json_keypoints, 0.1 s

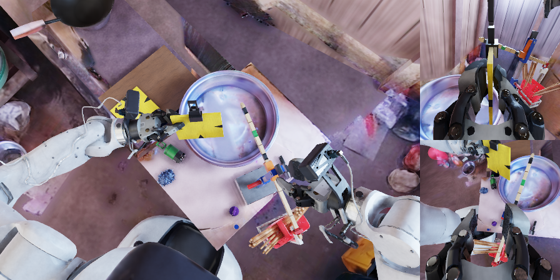R 399 -93 454, 4 83 -55, 94 -22 -27, 39. L 412 196 310, 58 -77 25, -81 -54 23, 6. Camera 236 -1 1176, 19 12 -97, 51 -86 0
{"right": {"points": [394.1, -192.8, 520.7, 370.8, -86.5, 462.1, 426.5, -99.6, 446.3]}, "left": {"points": [342.1, 288.4, 279.8, 401.5, 188.6, 312.8, 422.8, 202.8, 306.7]}}

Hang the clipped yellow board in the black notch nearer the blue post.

{"right": {"points": [394.0, -192.5, 520.6, 370.5, -86.2, 462.1, 426.6, -99.3, 446.2]}, "left": {"points": [365.1, 279.8, 267.8, 435.4, 186.6, 297.5, 450.6, 199.1, 293.8]}}
